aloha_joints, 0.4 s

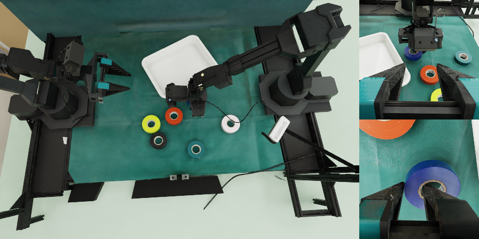R joints 5 17 20 0 53 4, -32 -89 38, 0 -1 -100, 100 1 0, 24. L joints -3 -43 62 0 -2 -1, -17 149 249, -5 -95 -31, -100 5 4, 43. Camera -315 -11 807, 28 -1 -96, -6 -100 -1
[-0.061, -0.748, 1.080, -0.006, -0.027, -0.025, 0.64, 0.085, 0.301, 0.344, 0.002, 0.934, 0.072, 0.36]

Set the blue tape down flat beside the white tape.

[-0.130, -0.333, 0.759, -0.007, 0.406, 0.012, 0.62, 0.112, 0.120, 0.438, 0.000, 0.998, 0.190, 0.00]
